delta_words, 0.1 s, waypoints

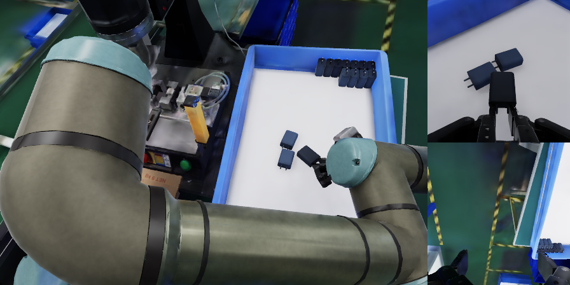R 501 318 162, 14 87 47, -96 1 26, 87. L 182 667 300, -35 82 45, 80 1 60, 18. Camera 740, -12 86 50, 99 14 0

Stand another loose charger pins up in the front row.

L right 6 up 18 away 16 tipnear 6 ccw 5 tipright 8 close 18
